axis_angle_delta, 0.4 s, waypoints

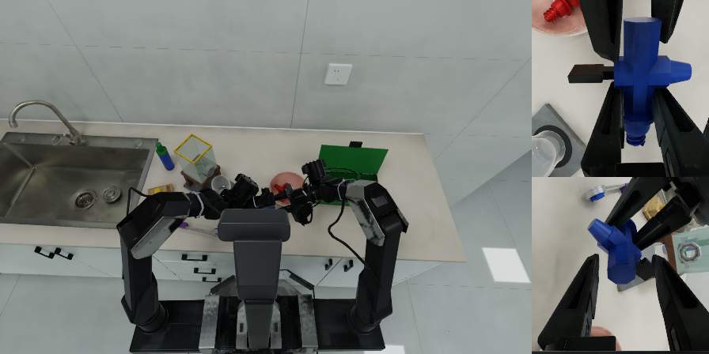R 295 -45 164, -13 91 -39, 46 41 79, 37. L 288 -2 142, 29 -50 -81, -95 -23 -20, 20. Camera -95 -14 981, 52 -1 -85, 0 -100 1

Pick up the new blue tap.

right position: -0.1 0.4 -0.4; rotation: -0.66 0.75 -0.06 0.8; gripper: 0.0
left position: 0.0 0.0 0.0; rotation: 0.59 -0.65 0.49 0.1; gripper: 0.0
